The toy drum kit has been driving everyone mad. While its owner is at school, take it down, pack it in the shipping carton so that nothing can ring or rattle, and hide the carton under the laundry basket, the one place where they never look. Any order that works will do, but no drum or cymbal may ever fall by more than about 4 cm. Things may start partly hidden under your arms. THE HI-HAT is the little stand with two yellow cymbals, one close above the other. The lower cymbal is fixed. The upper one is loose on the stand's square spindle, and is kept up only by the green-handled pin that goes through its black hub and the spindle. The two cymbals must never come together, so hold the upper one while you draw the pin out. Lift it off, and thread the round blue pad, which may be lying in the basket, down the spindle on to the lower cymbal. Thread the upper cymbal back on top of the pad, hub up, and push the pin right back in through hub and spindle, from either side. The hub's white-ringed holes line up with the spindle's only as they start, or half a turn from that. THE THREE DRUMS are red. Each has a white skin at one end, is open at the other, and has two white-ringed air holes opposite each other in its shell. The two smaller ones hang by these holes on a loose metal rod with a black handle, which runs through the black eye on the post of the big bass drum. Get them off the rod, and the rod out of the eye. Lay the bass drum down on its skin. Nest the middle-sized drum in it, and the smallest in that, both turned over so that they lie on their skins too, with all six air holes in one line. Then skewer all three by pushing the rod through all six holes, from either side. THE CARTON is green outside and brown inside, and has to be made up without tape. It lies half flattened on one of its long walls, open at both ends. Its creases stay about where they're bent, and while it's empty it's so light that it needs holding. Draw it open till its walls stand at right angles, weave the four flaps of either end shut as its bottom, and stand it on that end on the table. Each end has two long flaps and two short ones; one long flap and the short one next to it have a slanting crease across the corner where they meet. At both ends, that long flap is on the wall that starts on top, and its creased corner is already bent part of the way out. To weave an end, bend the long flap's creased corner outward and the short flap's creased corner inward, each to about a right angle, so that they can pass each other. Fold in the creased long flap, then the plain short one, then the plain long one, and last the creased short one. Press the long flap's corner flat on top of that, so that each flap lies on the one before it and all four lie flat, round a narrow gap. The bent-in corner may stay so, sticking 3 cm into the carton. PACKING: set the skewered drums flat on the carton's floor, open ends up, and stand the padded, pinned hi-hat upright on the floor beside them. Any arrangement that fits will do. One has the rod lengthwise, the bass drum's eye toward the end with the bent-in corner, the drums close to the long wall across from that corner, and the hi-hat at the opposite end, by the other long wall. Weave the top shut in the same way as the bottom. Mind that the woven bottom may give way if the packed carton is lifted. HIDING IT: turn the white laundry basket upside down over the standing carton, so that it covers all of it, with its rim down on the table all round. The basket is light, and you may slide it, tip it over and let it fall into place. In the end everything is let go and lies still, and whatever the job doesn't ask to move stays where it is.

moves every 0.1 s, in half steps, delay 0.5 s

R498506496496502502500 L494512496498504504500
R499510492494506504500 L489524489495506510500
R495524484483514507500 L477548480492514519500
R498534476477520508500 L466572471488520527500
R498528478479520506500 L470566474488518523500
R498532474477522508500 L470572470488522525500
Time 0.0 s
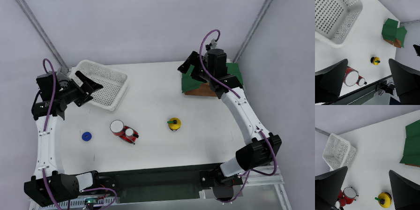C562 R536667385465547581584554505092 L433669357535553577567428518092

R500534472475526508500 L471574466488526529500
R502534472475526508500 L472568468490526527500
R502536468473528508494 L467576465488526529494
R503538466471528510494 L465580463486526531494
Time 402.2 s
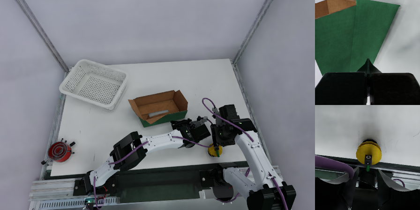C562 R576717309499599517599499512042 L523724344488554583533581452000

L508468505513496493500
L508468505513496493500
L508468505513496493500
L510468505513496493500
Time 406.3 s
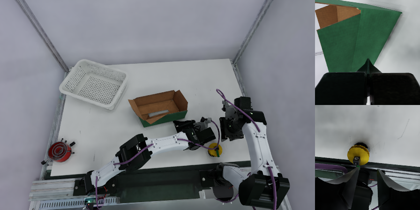C562 R585712316496599516600503507042 L525721344485547587532586460000

R498464550498496494495 L495460465486520477514
R492464552498496494495 L495466461484522475505
R487458565498496494500 L486478453480526478505
R473466570502496496500 L491468457478530476500
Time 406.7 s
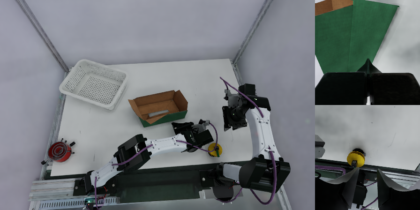C562 R587705328496598517599503510042 L523723341486548587532585458000

R461476561502494498500 L501456464478532472505
R452482552504492498500 L504456472480532472506
R444484552506492500500 L506456478480532472507
R438490553508490503500 L507458485480532474506
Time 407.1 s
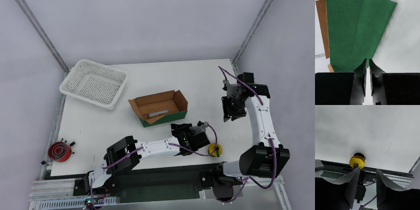C562 R586699338495598518599503513037 L522718336497551586538580454006

R432492555510490503500 L507460488480532476505
R452494544508494501500 L505472492483526483500
R450494550512494501500 L504472500483526483506
R447492558514494503500 L506472506483528481505
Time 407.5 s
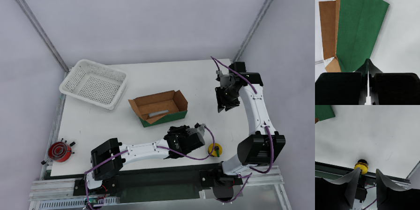C562 R578696348492598520598504518037 L521712331513556582542572444004

R435492567518490503500 L507468509482530479500
R447494558516492503500 L504470506485526483500
R445494558516492503500 L513466511486528479508
R443492562516492503500 L521464514486530479508
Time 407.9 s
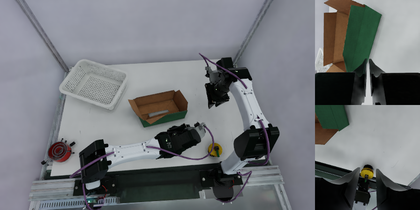C562 R568696353488597520597507525037 L524705329528559576543563435009

R430488573520490504500 L528458522484534475506
R443492562518492503500 L525454520490528475500
R443496558516490503500 L530442522490530471508
R450494556516492503500 L535442521490532469508
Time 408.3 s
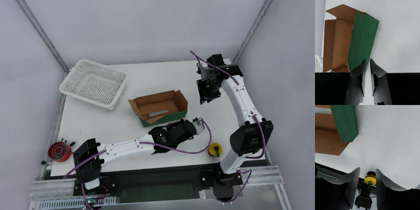C562 R558696358483596522595510530037 L525702331538561569542555428014

R445492562518492503500 L534440525490532469506
R452494554516494503500 L528444526492528471500
R458496545514494503500 L526456526494530473505
R471496542514496501500 L526468522494530475505
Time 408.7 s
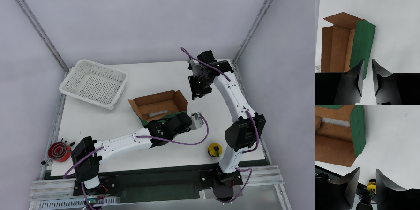C562 R548696365478594525593512536037 L526701334547564561539547421021

R477494540514498501500 L524474524494530475500
R479494539514498501500 L524478524496528478500
R479494537512498499500 L525480520496526480500
R486494531512498499500 L523486516497524482500
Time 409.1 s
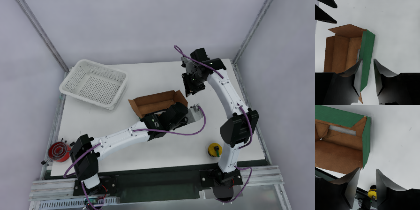C562 R541696370475593527591513540037 L529696339557561554538539416028

R490496529512500499500 L521486514497524484500
R496498522510500499500 L519486517497524484500
R498498522510500497500 L517486517499522484500
R498498520508500497500 L513486513501518486500
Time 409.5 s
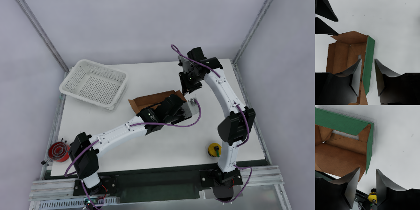C562 R538697372473592528590514542037 L530694343565559548535532412032

R500498520508500497500 L512484505503516488500
R500498520508500497500 L512484499503516490500
R500498520508500497500 L510486501503514490500
R500498520508500497500 L510486501503514490500
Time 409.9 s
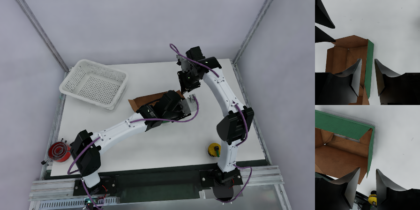C562 R536696374472591529589514543037 L532695345570558543532528410032

R501498518508500497500 L508486501505514492500
R501498518508500497500 L508486501505512492500
R501498516508502497500 L508488503505512492500
R501498514506502496500 L508488503503512492500
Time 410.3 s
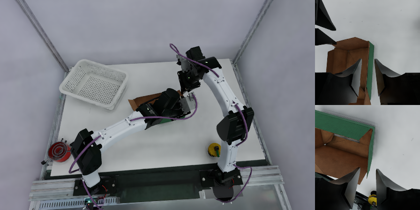C562 R536696374471591529589514543037 L532695346572556541531527409032

R503498512506502496500 L508488503503512492500
R503498510504500496500 L506488500503512492500
R503498510504500496500 L508488501503512492500
R503498510504502496500 L508488501503512492500
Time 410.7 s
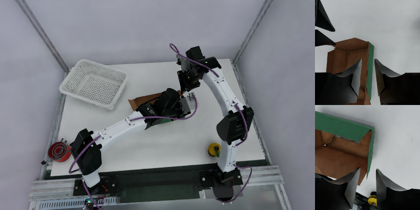C562 R536696375471591530589514543037 L532694346572556541531527409032

R503498510504502496500 L506488500503512492500
R503498510504502496500 L506488500503512492500
R505498510504500496500 L508488501503512492500
R505498510504502496500 L508488501503512492500
R503498510504502496500 L506488500503512492500
R503496510504502496500 L506488500503512492500
R505496510506502496500 L508488501503512492500
R505496510506500496500 L506488500503512492500
R505498508504500496500 L508488501503512492500
R505498508504502496500 L508488501503512492500
R505498508504502496500 L506488502503512492500
R505498508504502496500 L506488500503512492500
R501508508504500494500 L506498504503512492500
